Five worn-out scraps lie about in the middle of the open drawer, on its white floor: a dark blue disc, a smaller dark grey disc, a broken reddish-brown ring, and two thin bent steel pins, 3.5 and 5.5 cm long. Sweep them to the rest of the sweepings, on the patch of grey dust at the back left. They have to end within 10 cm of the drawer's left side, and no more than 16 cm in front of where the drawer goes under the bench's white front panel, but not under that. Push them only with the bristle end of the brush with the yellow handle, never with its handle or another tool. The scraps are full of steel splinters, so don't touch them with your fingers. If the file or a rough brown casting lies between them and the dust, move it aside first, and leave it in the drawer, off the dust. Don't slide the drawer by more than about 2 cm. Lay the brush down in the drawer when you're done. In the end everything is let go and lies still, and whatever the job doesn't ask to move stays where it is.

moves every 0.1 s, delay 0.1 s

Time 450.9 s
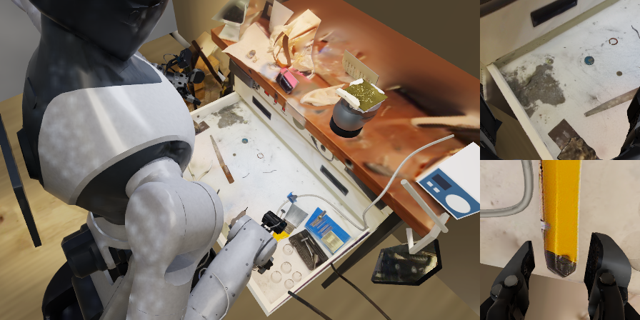C555 R515735324510599512574501433049e464657248 L469686457594533495493503400120e365599457

R500504501
R500504501e509497495
R501503500e511496494
R501502499
hold
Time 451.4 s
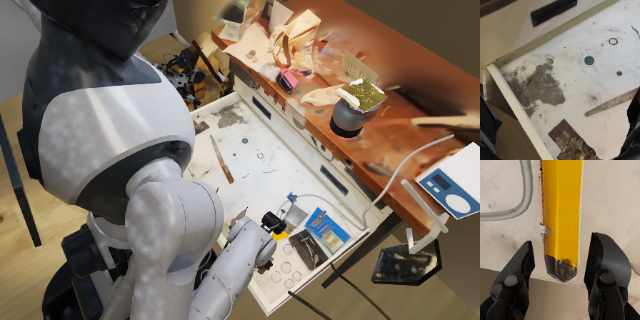C555 R515737325510599512574501433049e466657247 L469686457594533495493503400120e365599457

R500500500
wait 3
R500500500500500500491
R500499500500500500491
R500499500500500500460
R500499499500500500460e505498497
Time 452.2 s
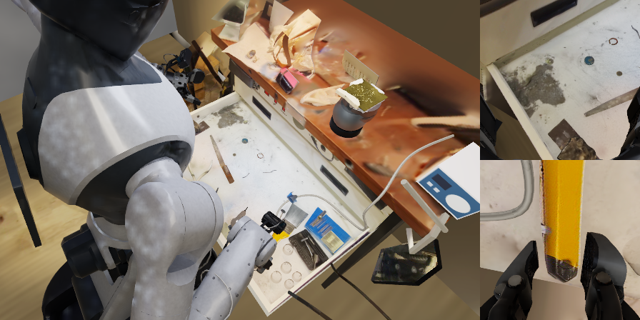C555 R515736325510599512575501433032e467657247 L469686457594533495493503400120e365599457

R500499499500500500468e504498497
R500500500500500500468
R499500501500500500468
R499496501
R499491501
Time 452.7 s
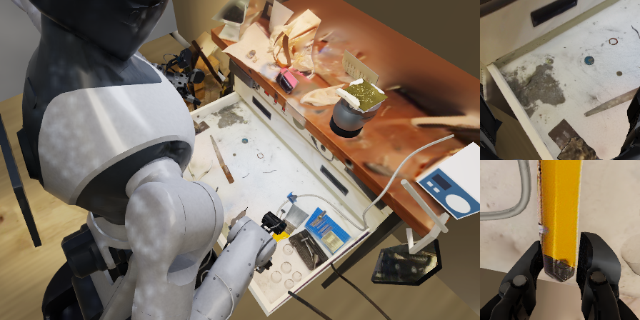C555 R514736325510599512575501433032e468656246 L469686457594533495493503400120e365599457

R501481500
R501473499e515489489
R502475500e519487487
R502480499
R501489499
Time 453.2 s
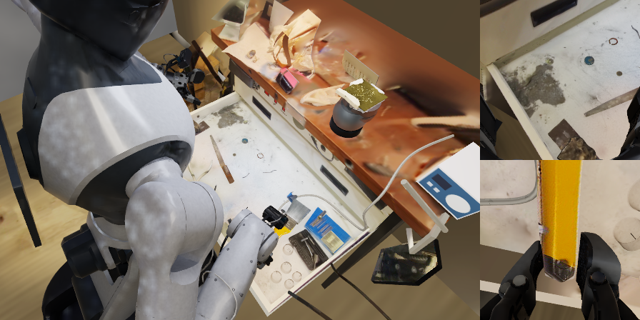C555 R515726325510599512574501433032e472653243 L469686457594533495493503400120e365599457

R501496500
hold
hold
R502499502500496500490
R504499504499492501490
R509498508497484501490e542495498
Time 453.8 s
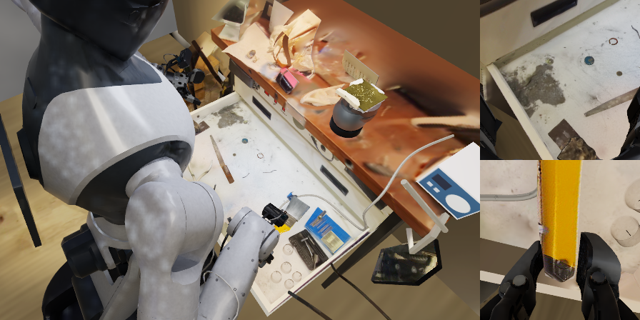C555 R514724325508599512578501438032e477652243 L469686457594533495493503400120e365599457

R513496512497477500490e556492500
R517495512496474499490
R516495513496474500490
R517495515496474500490e547497515
R517495515495475499490e546496517
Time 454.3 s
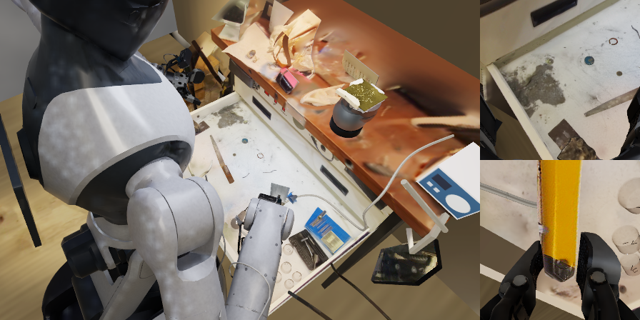C555 R517723331500600509598502478032e499651247 L469686457594533495493503400120e365599457

R519494514493474498490
R517493516493475498490
R519493515493476497490
R519493514493476496490
R516494511495482497490
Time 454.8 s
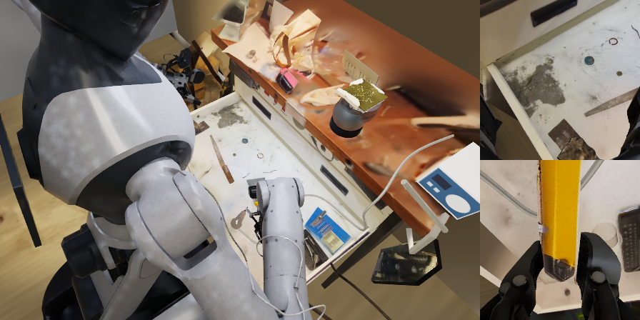C555 R521721336500600496597501524032e521645257 L469686457594533495493503400120e365599457

R513494508496489497490e525483518
R507497504498495498490e514489510
R504498503
hold
hold
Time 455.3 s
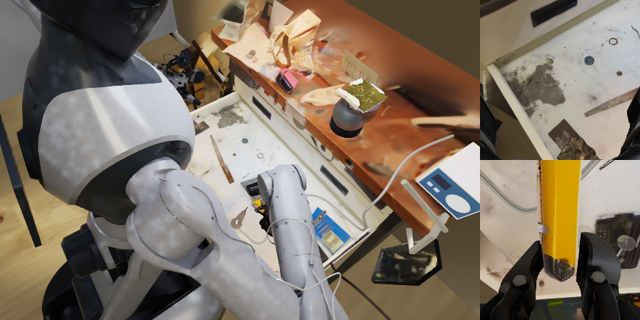C555 R524720337503600492594500533032e530640263 L469686457594533495493503400120e365599457

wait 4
R500503500
R499506501
R498509503
R496511504e506498508
R495510507e509497510
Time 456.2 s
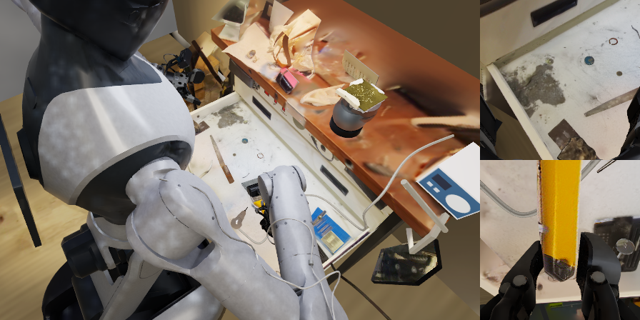C555 R524724338502600493594500533032e530641265 L469686457594533495493503400120e365599457

R498506509
R494507517502499501490
R491509523504499502490
R487508530503500501490e508508525
R484506534e510509534
